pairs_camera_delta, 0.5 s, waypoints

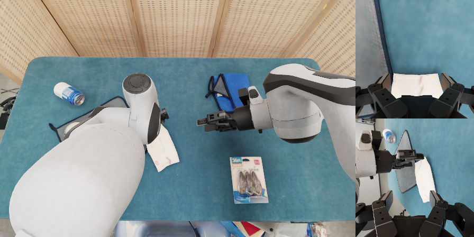R 90 25 648, -87 19 45, 49 30 82, 62. L -107 30 781, -2 36 93, 92 -36 16, 85. Camera 773, 1 -36 -93

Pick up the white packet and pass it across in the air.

R: position x=+0 y=+0 z=+0 | L: position x=+1 y=+4 z=+14 rotation rx=+0.2 ry=+0.4 rz=-0.2
